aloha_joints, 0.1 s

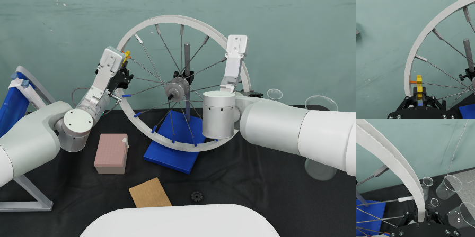R joints 101 15 -115 -78 135 2 -73, 644 -116 269, 79 -33 -52, -27 -94 19, 14. L joints -86 44 109 -79 -73 -7 24, 712 209 304, 97 -22 -7, -23 -88 -42, 9. Camera -8 4 890, 67 6 -74, 5 -100 -3
[-1.508, 0.768, 1.896, -1.371, -1.272, -0.125, 0.421, 0.13, 1.766, 0.256, -2.008, -1.365, 2.350, 0.028, -1.280, 0.20]

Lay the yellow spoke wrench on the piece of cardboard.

[-1.398, 0.750, 1.899, -1.266, -1.197, -0.374, 0.407, 0.00, 1.766, 0.256, -2.008, -1.365, 2.350, 0.028, -1.280, 0.00]
